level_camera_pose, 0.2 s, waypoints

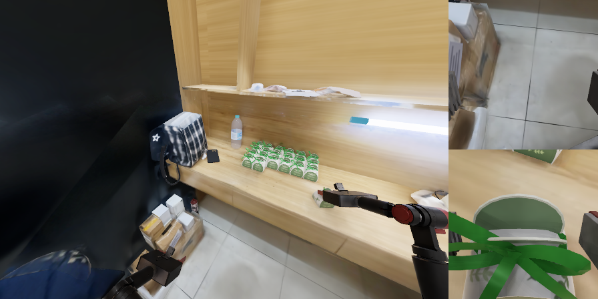R 488 509 484, 2 58 81, 100 0 -2, 65. L -222 752 330, 25 74 63, 93 0 -37, 70. Base. Camera 591, 0 49 87, 100 0 0
R622627371502558581600500498065 L444688333525574563593500463070 B500500500

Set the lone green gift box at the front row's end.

hold
